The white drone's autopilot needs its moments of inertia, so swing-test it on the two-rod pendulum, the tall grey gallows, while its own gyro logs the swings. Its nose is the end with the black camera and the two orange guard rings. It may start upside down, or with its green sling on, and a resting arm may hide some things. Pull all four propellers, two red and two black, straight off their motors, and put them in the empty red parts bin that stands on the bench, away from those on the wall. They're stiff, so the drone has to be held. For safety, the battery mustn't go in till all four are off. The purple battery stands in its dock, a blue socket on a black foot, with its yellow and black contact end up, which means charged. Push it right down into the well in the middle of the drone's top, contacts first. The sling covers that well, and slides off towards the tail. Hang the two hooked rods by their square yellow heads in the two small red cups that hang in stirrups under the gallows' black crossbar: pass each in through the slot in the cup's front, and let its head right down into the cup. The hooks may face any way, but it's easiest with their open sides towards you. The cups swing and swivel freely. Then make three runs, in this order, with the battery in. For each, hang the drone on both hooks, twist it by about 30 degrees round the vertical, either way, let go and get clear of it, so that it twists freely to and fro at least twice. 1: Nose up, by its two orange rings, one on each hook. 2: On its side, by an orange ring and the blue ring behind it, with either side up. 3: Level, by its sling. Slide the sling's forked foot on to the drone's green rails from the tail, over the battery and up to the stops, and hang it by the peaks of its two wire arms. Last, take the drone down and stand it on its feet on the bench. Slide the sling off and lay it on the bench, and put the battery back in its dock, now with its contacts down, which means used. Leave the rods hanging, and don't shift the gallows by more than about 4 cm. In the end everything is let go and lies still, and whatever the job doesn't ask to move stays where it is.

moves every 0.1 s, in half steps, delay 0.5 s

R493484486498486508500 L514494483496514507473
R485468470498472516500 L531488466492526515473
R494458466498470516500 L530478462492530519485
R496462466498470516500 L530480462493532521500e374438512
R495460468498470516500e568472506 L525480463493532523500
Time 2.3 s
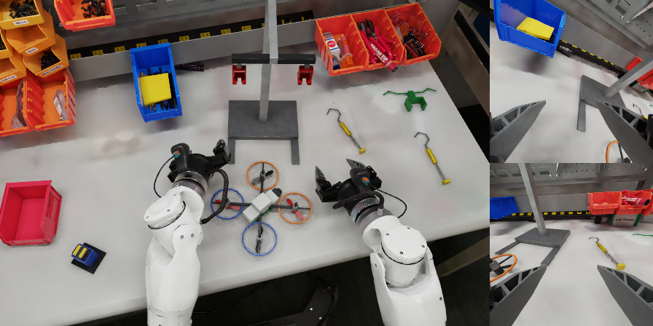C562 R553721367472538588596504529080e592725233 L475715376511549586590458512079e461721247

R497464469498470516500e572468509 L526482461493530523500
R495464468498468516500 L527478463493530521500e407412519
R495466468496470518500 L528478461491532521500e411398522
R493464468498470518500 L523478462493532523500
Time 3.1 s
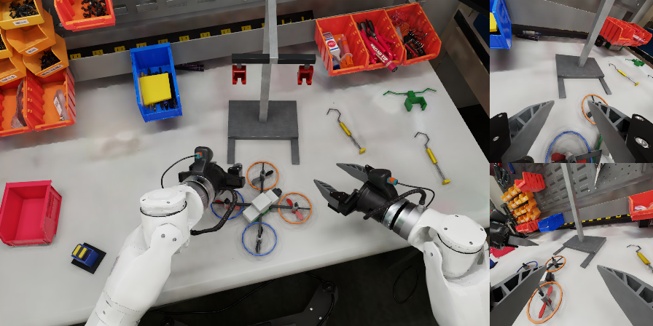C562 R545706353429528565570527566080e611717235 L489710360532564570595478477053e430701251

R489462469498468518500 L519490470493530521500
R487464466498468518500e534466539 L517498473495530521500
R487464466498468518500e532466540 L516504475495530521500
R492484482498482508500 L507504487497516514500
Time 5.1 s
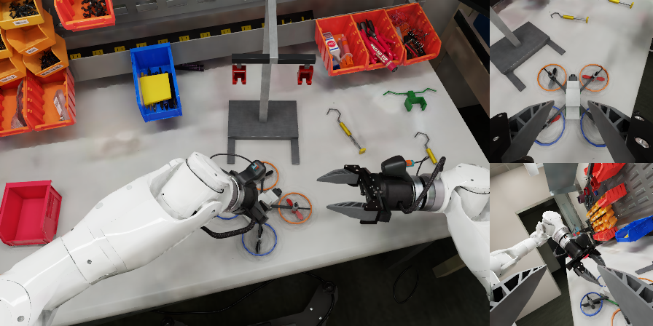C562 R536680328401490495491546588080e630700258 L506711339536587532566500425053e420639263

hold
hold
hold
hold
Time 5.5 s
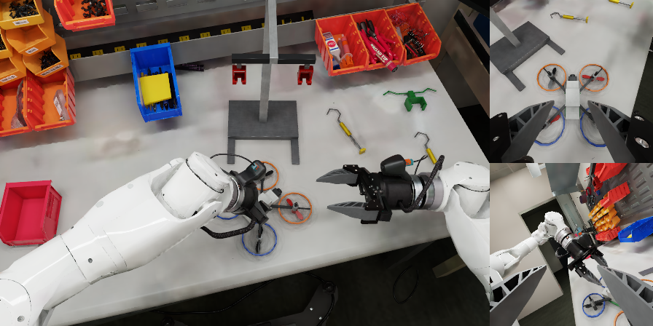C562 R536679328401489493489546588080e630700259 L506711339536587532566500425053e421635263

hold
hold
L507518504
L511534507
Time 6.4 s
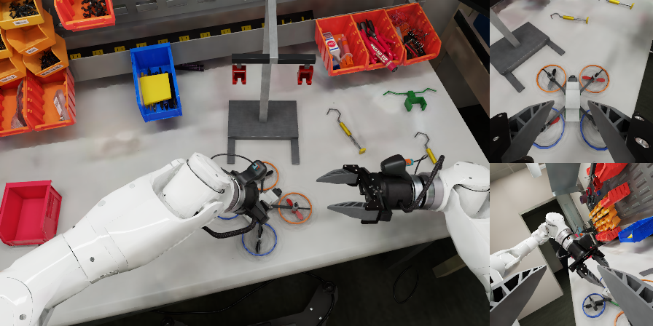C562 R536679328401489493489546588080e630700259 L507713340537587532566500425053e421634264

L501518502
L502518500e511486507
L503516503e513484507
L499514504
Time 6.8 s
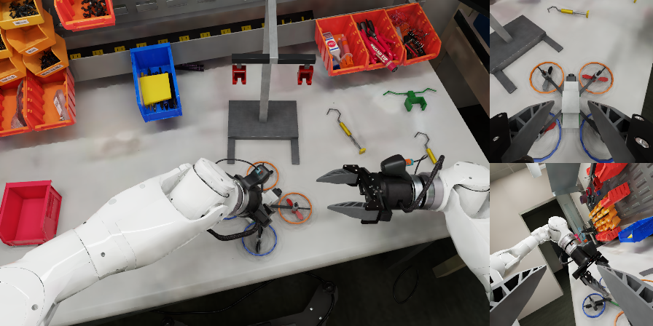C562 R536679328401489493489546588080e630700259 L508718340537587532566500425053e423633266

L501510504
L500506500500502500460
L500504500500502500460
L498502501500500500461
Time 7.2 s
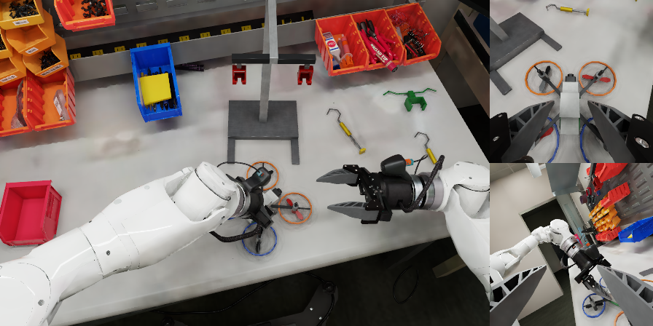C562 R536679328401489493489546588080e630700259 L509721341538587533566499425053e425633267

L498502501500498500470
L498502501500500500470
L498502500500500500470
hold
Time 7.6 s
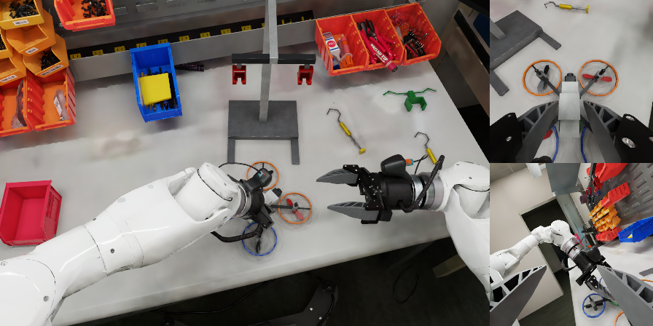C562 R536679328401489493489546588080e630700259 L510722341538587532565500424035e426632268

hold
hold
hold
R478498497500500500478 L500472500
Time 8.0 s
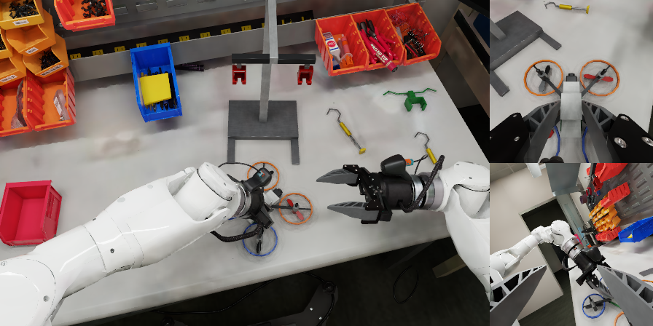C562 R536679328401489493489546588080e630700259 L509722341538587532565500424031e426632268

R456496496500502500478 L500442500
R453494491500500500487 L503428505
R447492490 L496432501502506490490
R434492493 L486440491500510482490e474486455
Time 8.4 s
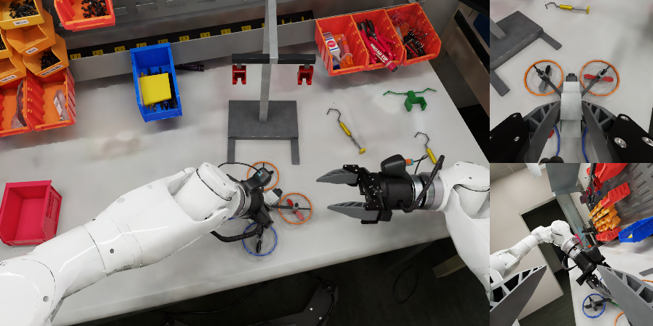C562 R536679328401489493489546588080e630700259 L509722341538587533566500425031e425632267

R457494492 L471454485502514474490e458504441
R485496494 L461468481501518469490
L459478474498518467490
L459480474500518467490
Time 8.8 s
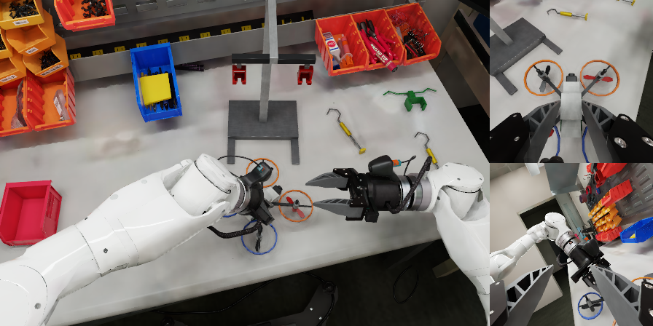C562 R528679327401490494490546588058e628702260 L509714340539587530565498424031e424630264

L459482474500520467490
Re507492497 L459482474498520467490
Re509492498 L465478475498518467490
L472472477498518467490
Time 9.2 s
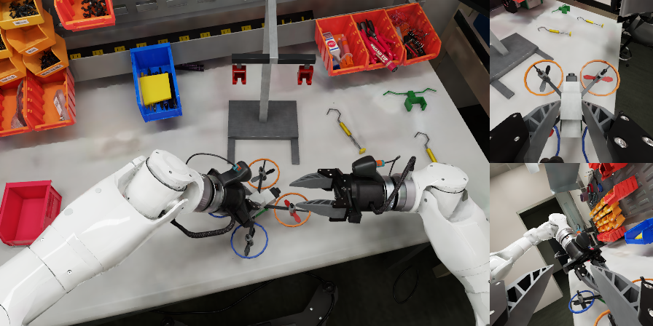C562 R522678326401489493489546588058e625704262 L504706335559578523553486416031e417632254

L482464479498518467490
L488458483498518467490
L493452484500510467490
L495452485500502467490
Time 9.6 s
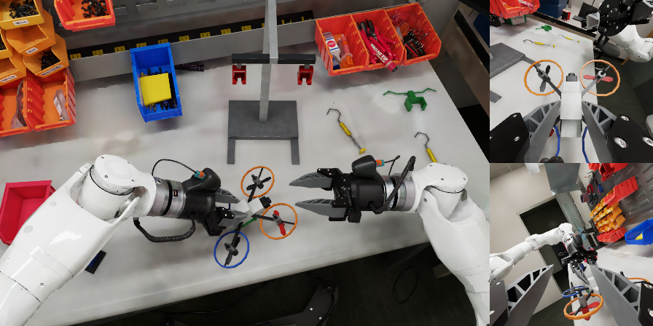C562 R521678327401489494489546588058e626704262 L497702328579561511533474410031e412638248

L498448483500494465490
L497448485498486463490e480536452
L507454487498484463490e482538453
L514458493498484463490
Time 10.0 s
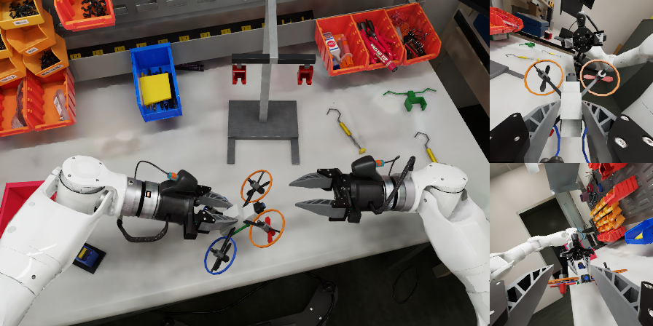C562 R521678326401489494489546588058e626704262 L494695323592540499514466407031e411643248

L528466502498484463490
L536470513498484463490
L540478513498486467490
L536482513498490473490
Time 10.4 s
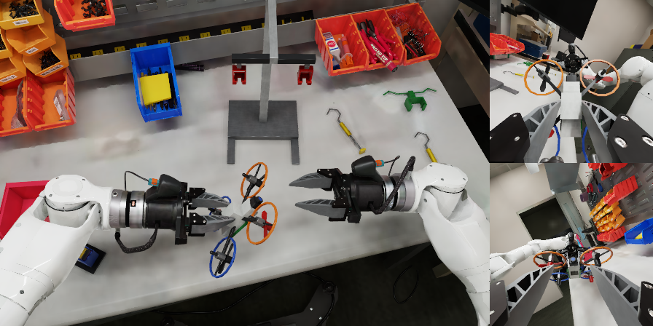C562 R521678326401489494489546588058e626703262 L493686320598519503510463408031e409648243

L531484509497492477490
L518488504499496487490
L516490502500498490490
L515486508501496488490
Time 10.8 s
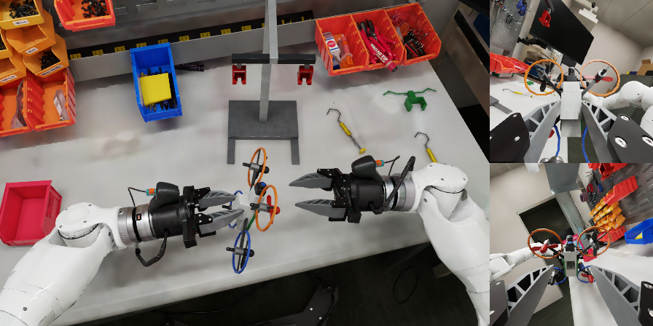C562 R521678326401489494489546588058e626703262 L499679322598490518512458410031e407654239

L517488506501496488490
L515488506501496488490
L516488504501496488490
Re507492497 L516488504500496490490
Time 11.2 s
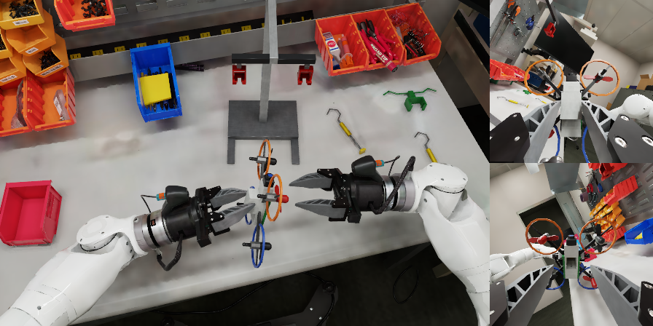C562 R521678326401489494489546588058e626703262 L503677324595478524512455411031e408657241

Re507492497 L514488503500498492490
L508490502
L502492500
L500492500
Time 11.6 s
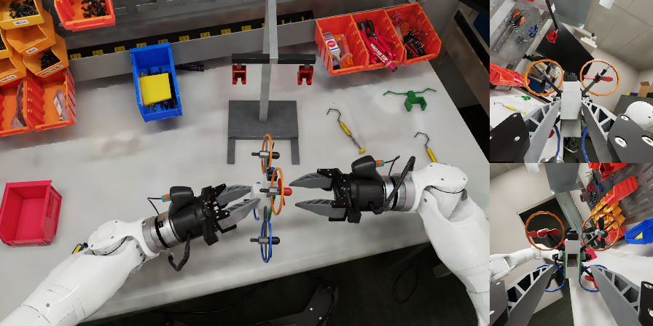C562 R521678326401489494489546588058e626703262 L506676326592471527511454412031e408658243

L500492500
L500492500
L500494500
L500496500
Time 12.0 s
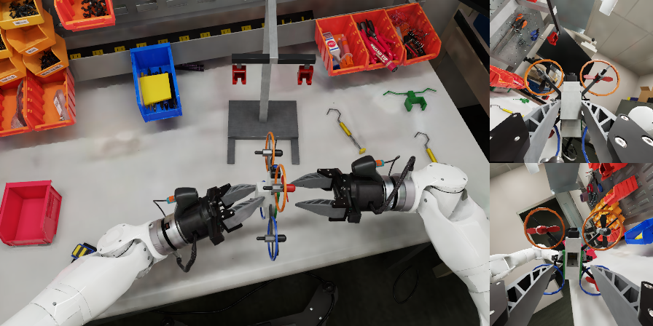C562 R521678326401489494489546588058e627702263 L508675327590467529511453413031e409659244

hold
hold
hold
hold
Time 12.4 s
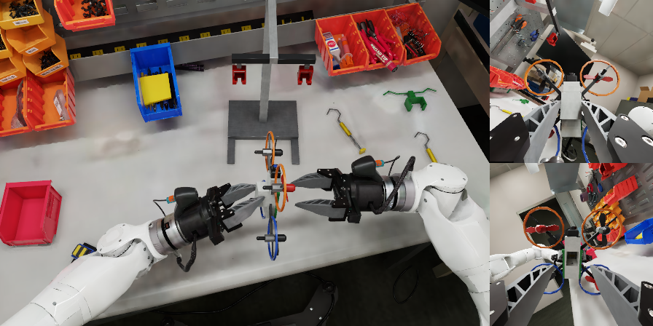C562 R521678326401489494489546588058e627703263 L508675327590466529510453412031e409659244

hold
R480496497
R466494498
R463492493
R478494497
R482494496
R482496500
R480496497498500500500
R484496498
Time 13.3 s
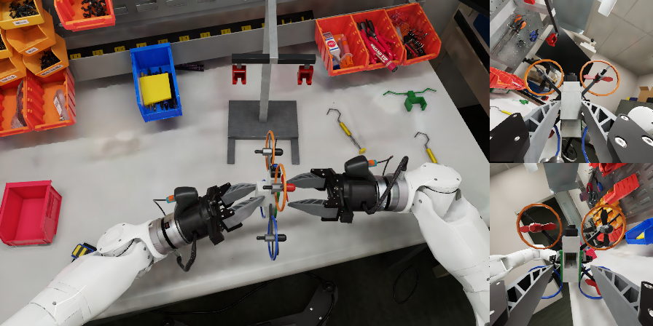C562 R517678326401490494490546588058e625704264 L508674327590466529510453412031e409659244

R484494496
R484494498
R484496496e502496509
R490496498e507492506
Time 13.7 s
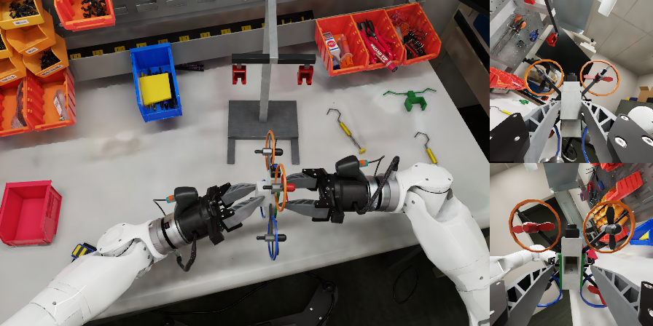C562 R513677326401490494490546588058e623705265 L508674327590466529510453412031e409659244

R496500499500500500460
R498498500500500500460
R500498500500500500460
R500500500500500500462
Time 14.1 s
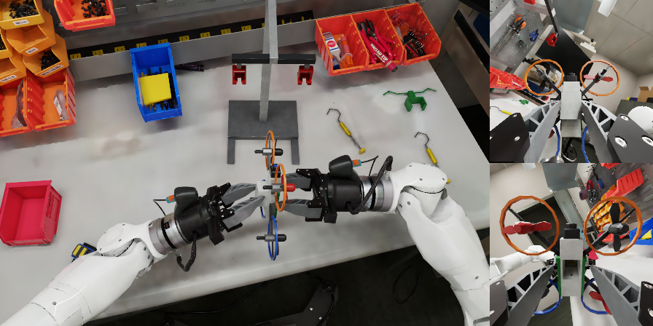C562 R510677326401490494490547588058e622706266 L508674327590466529510453412031e409659244

R500500500500500500462
R500498500500500500462
hold
hold
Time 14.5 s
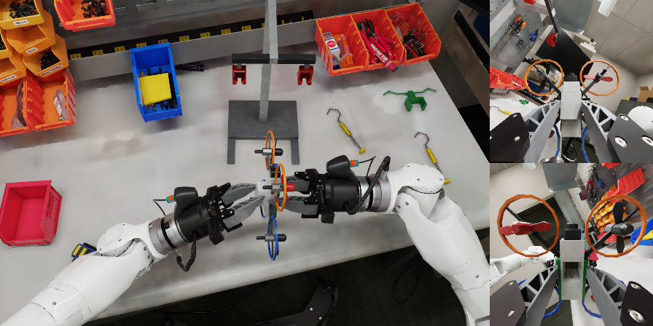C562 R509676326401490494490547588039e623705267 L508674327590466529510453412031e409659244

hold
hold
L502500500500500500518
L502500500500500500518
L500500500500500500515
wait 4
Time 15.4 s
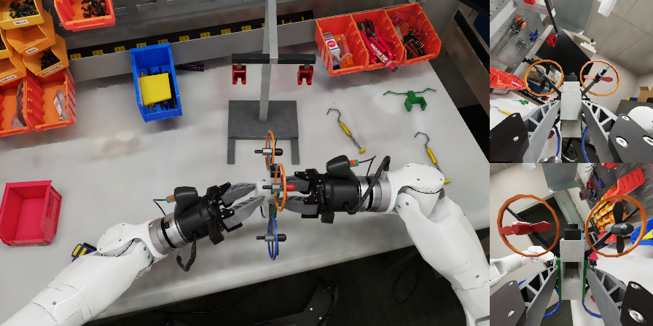C562 R509676326401490494490547588039e623705267 L508674327590466529510453412039e409659244

L474512488500500502500
L450522476501500504500
L449524480501498506500
L463520473501496515481
L472518463500498525481
L479510456503498531489
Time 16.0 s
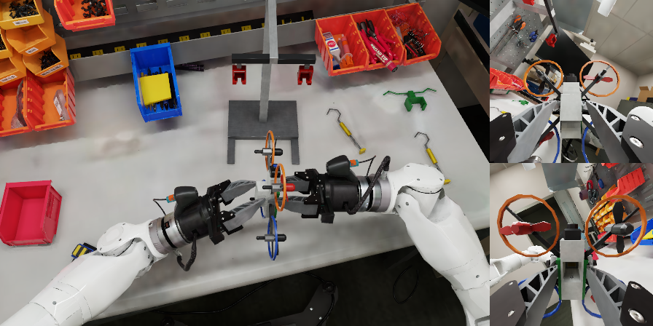C562 R509676326401490494490547588039e623705267 L507674326590466528510454412047e408659243

L486504454504498534500
R491512504504496484490 L486502454504498534500
R482522508509494471490 L483504459506498534500
R483526512513494464490e515448559 L478506464506498534500
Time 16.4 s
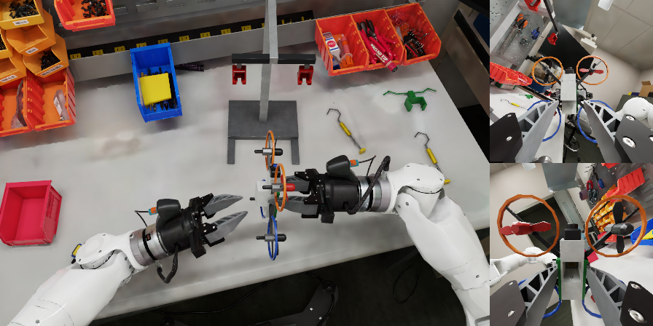C562 R509676326401490494490547588039e623705267 L500678321591471529513454412040e407659236

R483526510511494463490e515442559 L475508467504498534500
R486530509511494463490 L470510472506498534500
R488530507511492463490 L465512473506498536500
R492530508511492463490 L462514479506498536500
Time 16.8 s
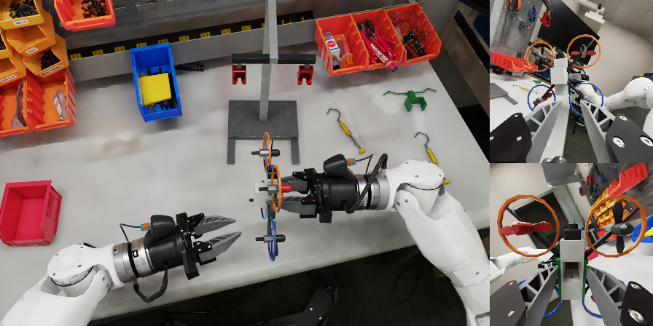C562 R508678326400497492492546588039e623703270 L496683311596497529526460412029e406656217

R492528506510494465490e496442551 L462512485506498534500
R495530505510494465490e497438549 L462512495504498534500
R501536506511494463490 L463512502504498536500
R501534504511494463490 L464512512504498536500
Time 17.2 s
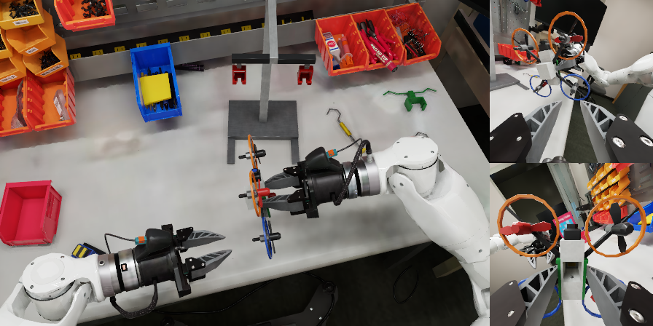C562 R505684328404524488499541591039e624693282 L490686304593521530536470411029e408657204

R505538505511494463490 L465508518504500536500
R507542506509494461490 L467508527504500536500
R507540506509494461490e480384534 L467506535506500536500
R508538508511494462490 L482502523503500521500
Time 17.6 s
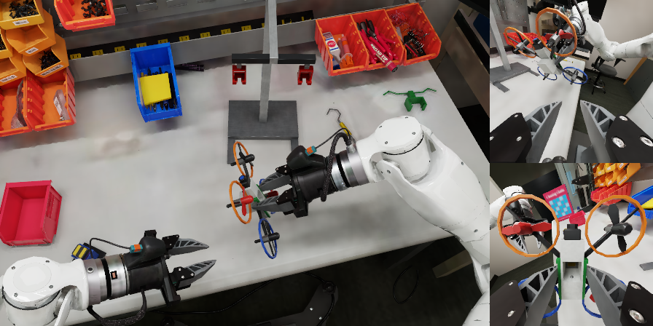C562 R503690328413548486504533594039e623682292 L482690301584544532543482411029e410659199

R508538510513494462490 L496496507
R508538510513494462490
R510536509511494462490
R510536511511494462490
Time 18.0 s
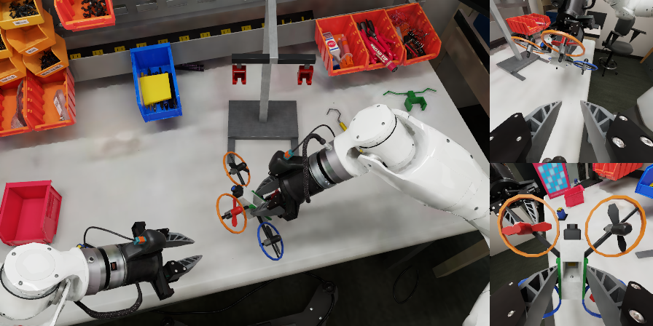C562 R503698328429569486506526596039e621663300 L475694305569564534547495412029e409657202

R509536512513496462490
R509534512513496462490
R510534511513494462490
R509534512513494464490
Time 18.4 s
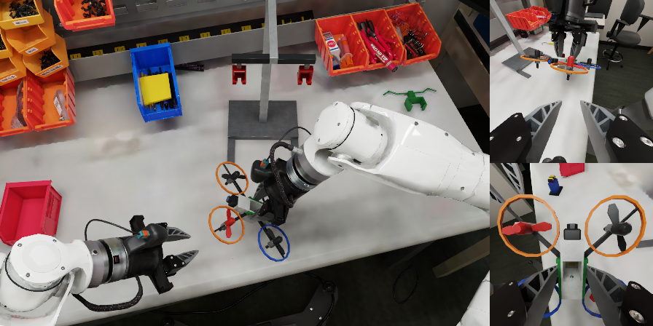C562 R504704328447584488507518598039e613644305 L474694307566567534547499412029e408656205

R509534512511494463490
R507530512508498475490e414458482
R504526511505500487490e446474485
R509522514504502493490
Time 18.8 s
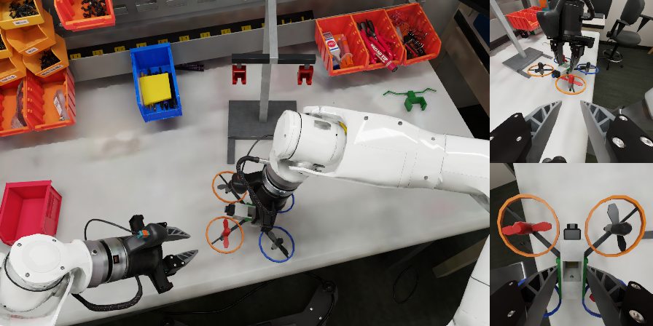C562 R505712329475596493505508600039e594624307 L474693307566567534547499412029e408656205

R504518507503500495490
R503516505e470486487
R503516503501500496490e463480481
R510514511504500493490
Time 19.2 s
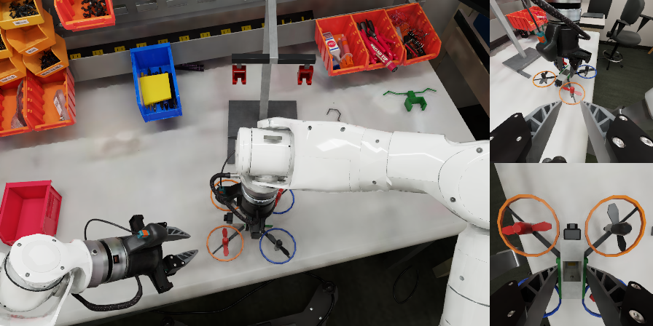C562 R505719329494600498502502600039e576614304 L474693307566567534547499412029e408656205

R506514508503500495490
R501510504
R503506505e477486484
R503502505e477484482
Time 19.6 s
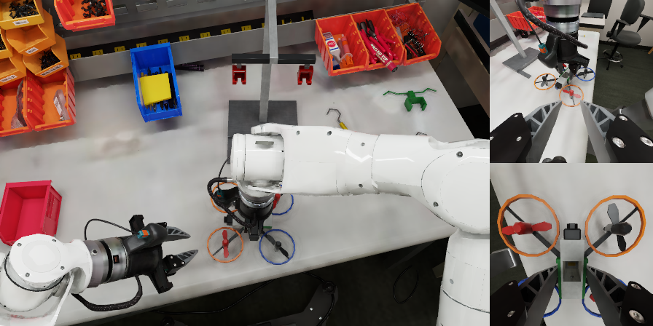C562 R505722329497600499501501600039e571613303 L474693307566567534547499412029e408656205

R508498510
R504498507
R501500504
hold
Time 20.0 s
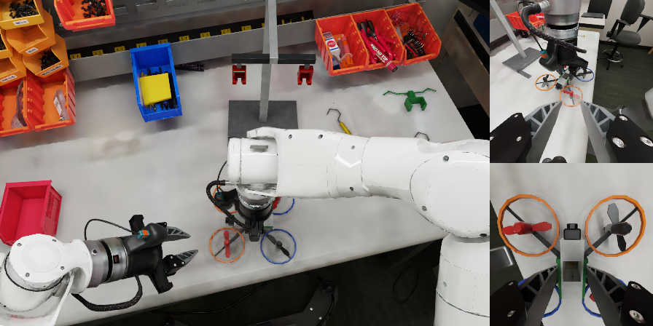C562 R506725329499600500501500600039e567611302 L474693307566567534547499412029e408656205

hold
hold
hold
hold
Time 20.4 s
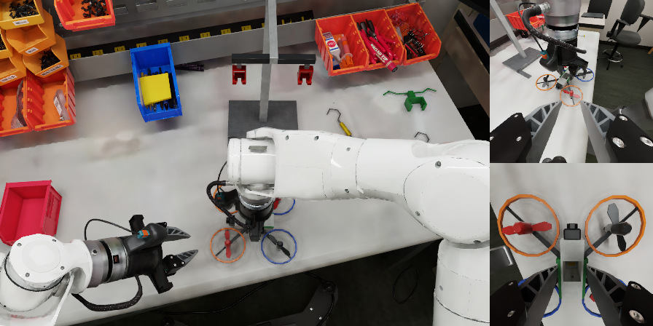C562 R506725330500600500501500600039e565610300 L474693307566567534547499412029e408656205

hold
R500502498 L515526508
R502506499 L529552515
R502508499e477486482 L538564511
R502508499e469482476 L530548505
R507502504 L526540502
R505500503 L523536505
L522534503
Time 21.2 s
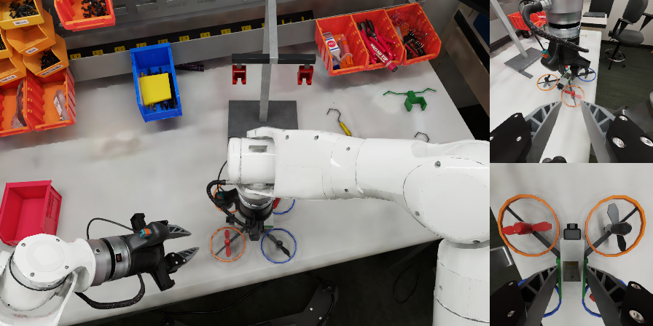C562 R506725330500600501501499600039e564609299 L475696309565567536548501412029e407656206

Re478486480 L518528502
Re473484475 L516522500
R505498503 L513518499
L512516501
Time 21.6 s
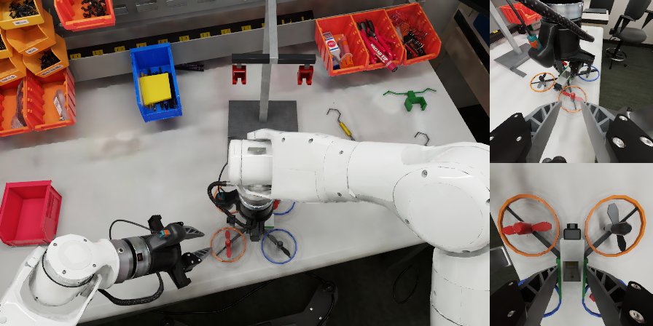C562 R506726331500600501501499600039e561607297 L479704311565567535547500412029e407655209

L510516500
L510514500
Re478490480 L510514500
Re478490480 L508510500
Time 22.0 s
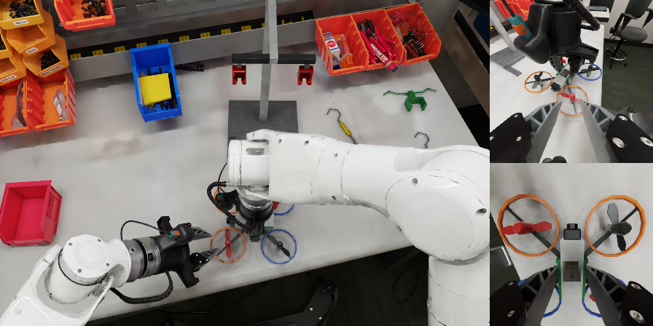C562 R507726330500600501501499600039e558606294 L483710313565568535547500412029e406655213

R503498503 L505506497
L502504499
hold
hold
